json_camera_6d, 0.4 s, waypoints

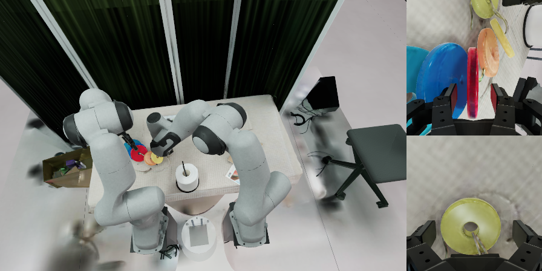R -234 80 1309, 1 50 86, 73 59 -35, 85. L -400 70 1254, 52 79 31, 48 3 -88, 40. Camera 1188, 0 -51 -86
{"right": {"position": [-0.234, 0.080, 1.309], "rotation": [0.686, -0.630, 0.364, 0.728, 0.590, -0.350], "gripper": 0.085}, "left": {"position": [-0.400, 0.070, 1.254], "rotation": [0.705, -0.607, 0.366, 0.481, 0.031, -0.876], "gripper": 0.040}}

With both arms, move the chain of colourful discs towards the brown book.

{"right": {"position": [-0.236, 0.079, 1.314], "rotation": [0.690, -0.627, 0.363, 0.724, 0.595, -0.350], "gripper": 0.085}, "left": {"position": [-0.399, 0.070, 1.254], "rotation": [0.705, -0.612, 0.357, 0.475, 0.035, -0.879], "gripper": 0.040}}
